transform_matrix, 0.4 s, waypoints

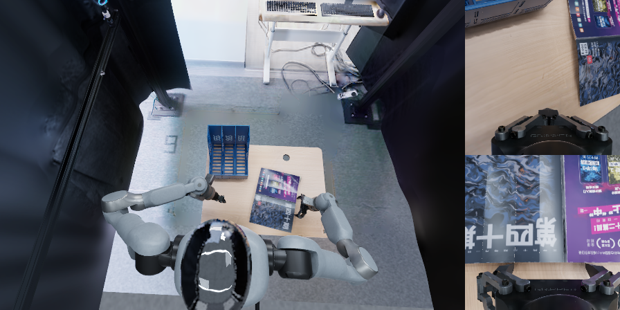R 260 -417 4, 5 28 -96, 98 -20 0, 102. L 249 24 135, -9 -44 -89, -31 -84 45, 0. Camera 44 -26 1456, 35 2 -94, 5 -100 0
right matrix: 0.193 0.980 0.054 0.260 0.939 -0.200 0.280 -0.417 0.285 -0.003 -0.958 0.004; gripper: 0.102
left matrix: 0.945 -0.313 -0.092 0.249 -0.321 -0.837 -0.443 0.024 0.062 0.448 -0.892 0.135; gripper: 0.000

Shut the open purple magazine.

right matrix: 0.243 0.967 0.073 0.250 0.927 -0.253 0.277 -0.394 0.286 0.000 -0.958 0.006
left matrix: 0.940 -0.306 -0.153 0.234 -0.342 -0.825 -0.450 0.000 0.011 0.475 -0.880 0.127
